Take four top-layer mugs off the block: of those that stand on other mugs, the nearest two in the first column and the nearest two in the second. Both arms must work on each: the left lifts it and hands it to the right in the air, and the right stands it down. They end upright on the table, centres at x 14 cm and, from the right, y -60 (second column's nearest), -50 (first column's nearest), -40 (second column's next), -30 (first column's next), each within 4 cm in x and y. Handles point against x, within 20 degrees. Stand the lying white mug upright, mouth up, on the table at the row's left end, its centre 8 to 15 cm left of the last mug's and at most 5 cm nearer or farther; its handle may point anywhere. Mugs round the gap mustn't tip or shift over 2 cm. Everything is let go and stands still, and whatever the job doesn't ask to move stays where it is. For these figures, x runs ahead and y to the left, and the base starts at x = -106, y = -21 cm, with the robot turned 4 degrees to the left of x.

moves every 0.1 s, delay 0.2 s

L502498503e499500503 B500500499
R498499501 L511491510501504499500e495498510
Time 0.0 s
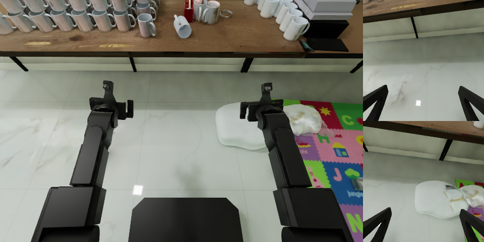C559 R576632346510556582599486498099e581606229 L437630348490554584599516501099e432606231

R497500501 L522480520502508499500e490495521
R497500501 L531464532504512500500e483490534
R498500501 L539453537505515499500e478484543
L545448535504518501500e475479549
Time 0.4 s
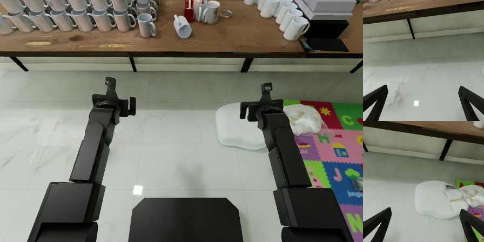C559 R576632346510556582599486498099e581606229 L442627352496554584599513496099e429604236

L548447530502520503500e472472552
L549447525501522504500e471464555
L545450517499523507500e469457555
L537458508496522511500e468449552
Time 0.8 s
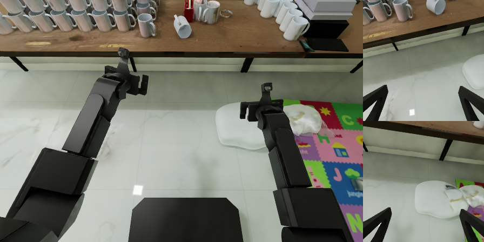C559 R576632346510556582599486498099e581606229 L463606365522553582594511468099e418592257

L527466500494520513500e469443547
L515474493492518515500e469438541
L501482488490516518500e470435533
L486489483488513519500e472433526
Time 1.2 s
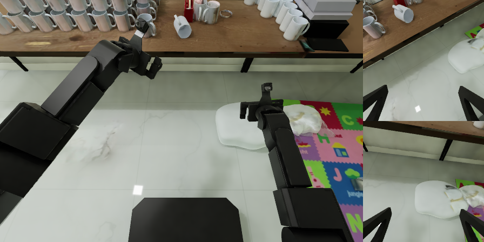C559 R576632346510556582599486498099e581606229 L475592365536566567579517441099e406571275

L472492481486509519500e473433517
L460496477485506520500e475435509
L452495476485503519500e477439502
L448496473484500517500e479444496
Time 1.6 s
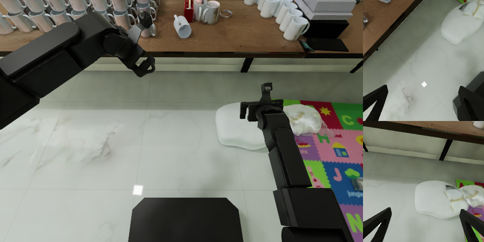C559 R576632346510556582599486498099e581606229 L467589356525586544565519426099e395546283

L446495473484497515500e482449491
L448494472485496513500e484456488
L453494473487496510500e486463486
L460494474489496508500e488470486
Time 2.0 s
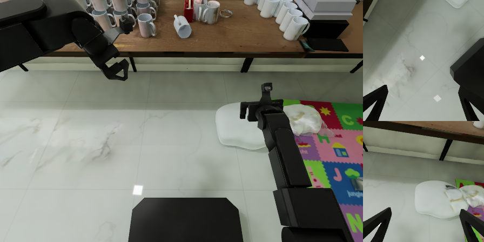C559 R576632346510556582599486498099e581606229 L446587345506598521564513424099e387526281

L467495478491496506500e491477488
L478496483493497504500e494483491
L486498490496498503500e497490495
L494499496e499496498
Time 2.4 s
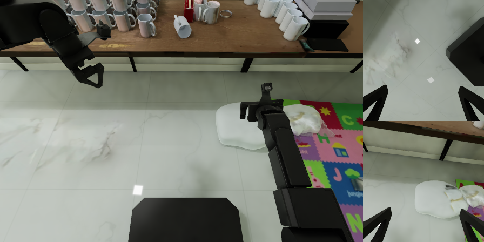C559 R576632346510556582599486498099e581606229 L433585336497600507567507427099e383516277

L498500498
L498499499
L498499499
L498499500
hold
R498498500e501500500
R493494502502499500500e502500501
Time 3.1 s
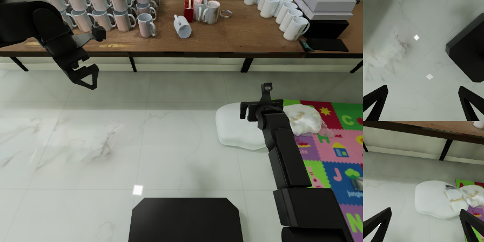C559 R576632346510556582599486498099e581606229 L432585335496600506568507427099e383514276

R486488505506497499500e505499502
R477481506509496499500e508498504
R471476506510495500500e512496506
R466472504511493500500e514495507
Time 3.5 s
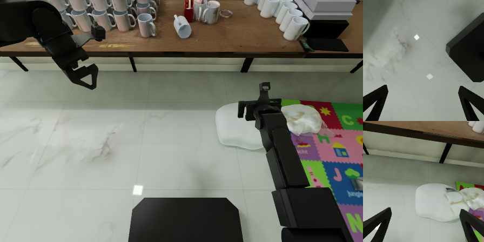C559 R572629347509550586599486498099e582605230 L432585335496600506568507427099e383514276

R459470500512492500500e515495508
R453469495513492501500e516494509
R449470489513490502500e516493510
R448472483512489503500e517492510
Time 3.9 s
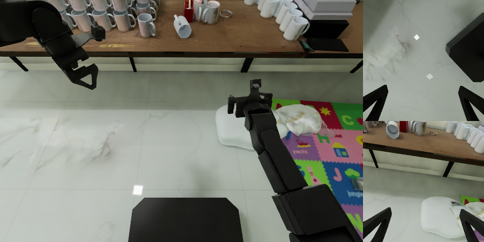C559 R560620348503538593599487502099e586604232 L432585335496600506568507427099e383514276

R449475476512490504500e517492511
R449479469510490505500e517491512
R451485461508489505500e516491511
R457488455507489505500e516491510
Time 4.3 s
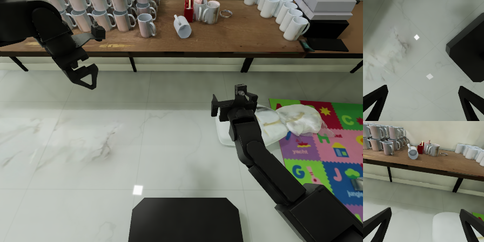C559 R541611340492521597599491510099e592601235 L432585335496600506568507427099e383514276

R465494450503490505500e515491509
R471498447501491504500e514491509
R478500445500493504500e513492508
R484503445499493504500e512492507
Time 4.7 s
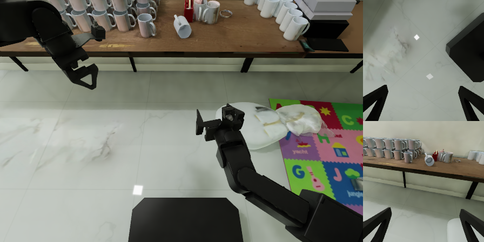C559 R525609319479513597598498521099e598598238 L432585335496600506568507427099e383514276

R491506445497493503500e512492506
R499506449496495501500e512492505
R502505452495496500500e510493504
R504505456495496499500e508494503
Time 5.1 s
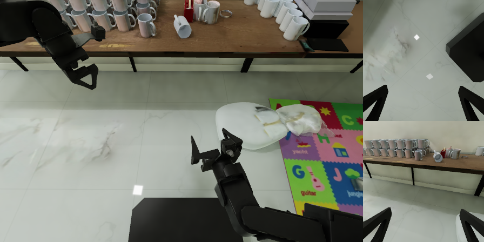C559 R522612297473515595596502526099e602595240 L432585335496600506568507427099e383514276

R506504461496496499500e508494503
R509504468496497498500e508494503
R508502475496498498500e507495502
R506500483497498499500e505496502
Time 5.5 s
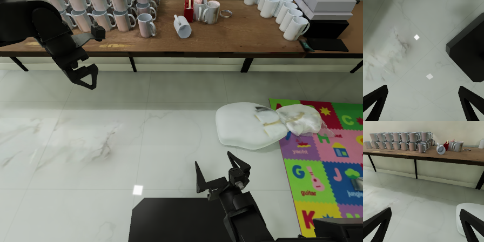C559 R524614281471521593596502529099e605593240 L432585335496600506568507427099e383514276

R504500490e504497502
R503499497e503498502
R501498500
R501498501
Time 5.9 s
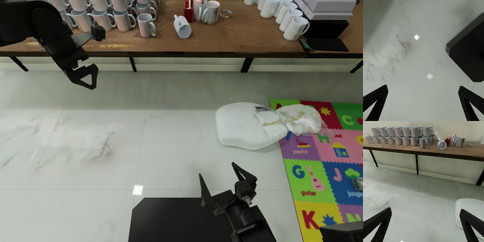C559 R526615276470524592595502531099e606592240 L432585335496600506568507427099e383514276

hold
R501498501
R501498501
R501499501
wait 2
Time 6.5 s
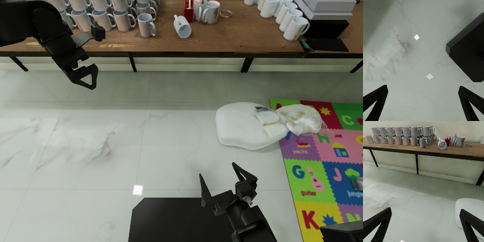C559 R526615276470524592595502531099e607592240 L432585335496600506568507427099e383514276

B505500500
B510501500
B514502500
B518503500
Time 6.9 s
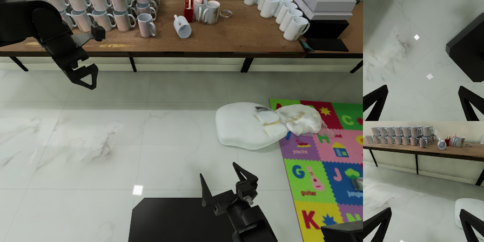C559 R526615276470524592595502530099e607592241 L432585335496600506568507427099e383514277

B520503500
B520503500
B520503500
B520504500
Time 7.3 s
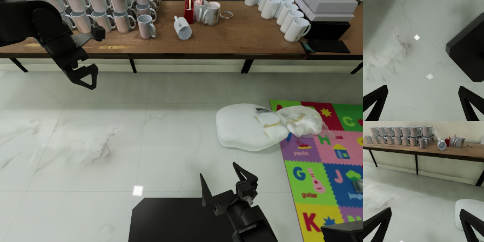C560 R528617275469524592595502531099e609595240 L432588333496600506568507427099e384516274

B520504500
B520504500
B520504500
B520504500
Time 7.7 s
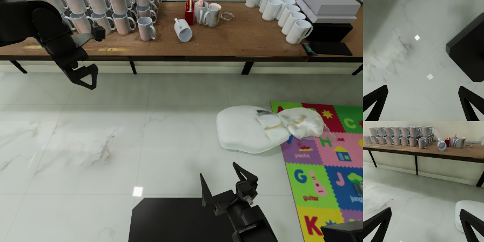C560 R522620277470524592595502531099e603597242 L428590335496600506568507427099e379519277

B520504500
B520504500
B521503500
B521503500
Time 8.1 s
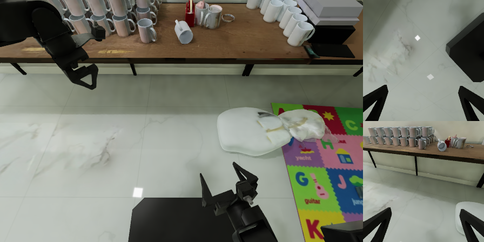C560 R528615278469524592595502531099e609592243 L433585336496600506568507427099e385514277

B521503500
B520504500
B520504500
B520504500
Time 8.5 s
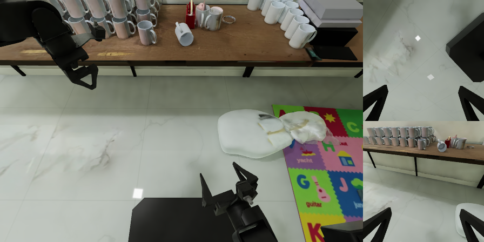C560 R521617283469524592595502532099e602594248 L426587340496600506569507428099e377516281

B520504500
B520503500
B520503499
B520503500
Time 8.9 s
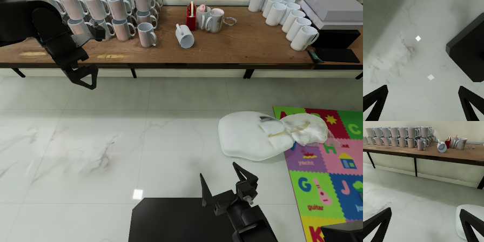C561 R529614280468524592595502532099e610592246 L433585336496600506569507428099e385513277

B520504500
B520504500
B520504500
B520504500
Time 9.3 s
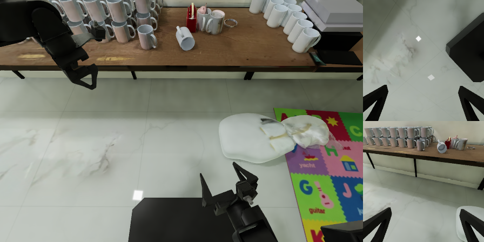C560 R527612277470524592595502531099e607590241 L432583335496600506568507427099e383511276

B520504500
B520504500
B520504500
B520503500
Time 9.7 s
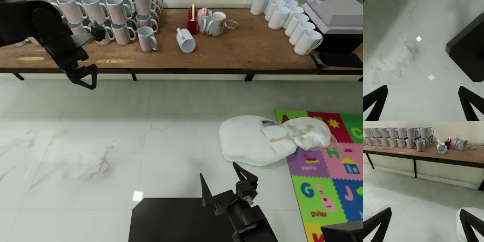C560 R524614280470524592595502531099e605591245 L430584338496600506568507427099e381513279

B520503500
B520503500
B520504500
B520504500
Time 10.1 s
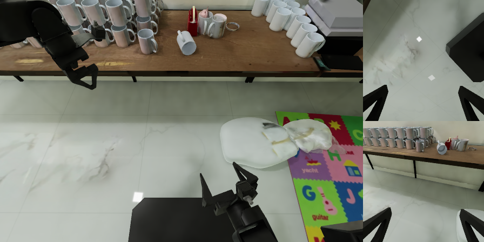C560 R526616279470524592595502531099e606593244 L431586337496600506568507427099e382515278

B520504500
B520504500
B521503500
B521503500
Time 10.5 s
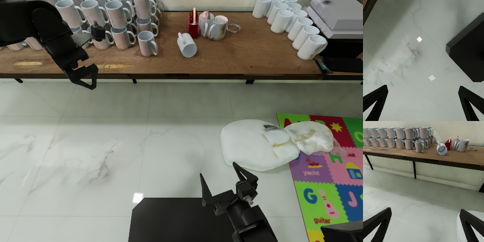C560 R527616281470524592595502531099e608594246 L432587339496600506568507427099e383515280

B521503500
B520504500
B520504500
B520504500
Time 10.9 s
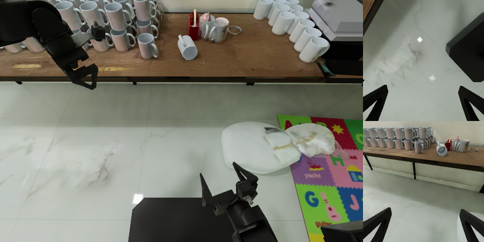C560 R524618279468524592595502533099e606596245 L428589335496600506569507428099e381517275

B520504500
B520504500
B520504500
B520504500
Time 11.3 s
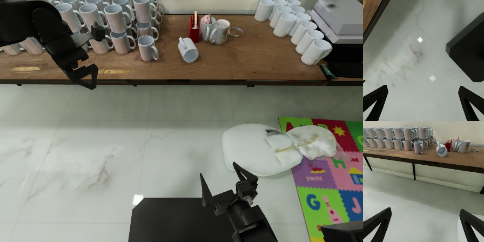C560 R524617278470524592595502530099e605594242 L430587337496600506568507427099e381516278

B520503500
B520503500
B520503500
B520504500
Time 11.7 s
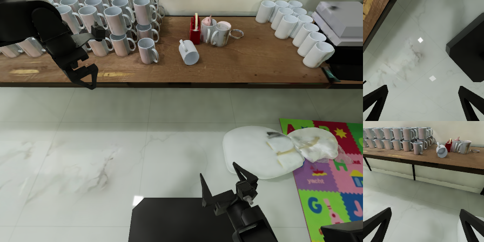C560 R526614280469524592595502531099e607592245 L431585338496600506568507427099e382513279

B520504500
B520504500
B520504500
B520504500
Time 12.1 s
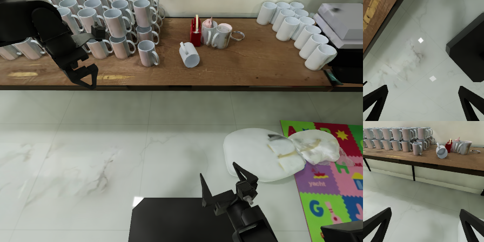C559 R525619278469524592595502531099e606597242 L430590335496600506568507427099e381518276

B520503500
B520503500
B520503500
B520504500
